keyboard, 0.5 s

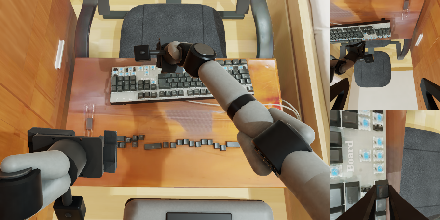R -22 792 443, -38 90 22, -7 -26 96, 15. L -149 502 132, 0 82 57, -100 -2 4, 89. Camera 852, -1 94 34, 100 1 0

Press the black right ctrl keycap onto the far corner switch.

R> d2 f1 w1 x7
